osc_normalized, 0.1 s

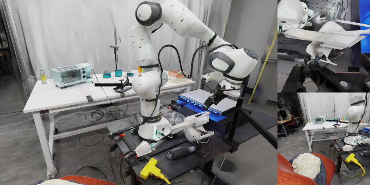R -190 -271 204, 45 -4 -89, 9 -99 8, 88. Camera -695 453 592, 82 -44 -36, -48 -88 0

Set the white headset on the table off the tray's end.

[-0.048, 0.097, -0.081, 0.009, -0.058, -0.149, -1.00]
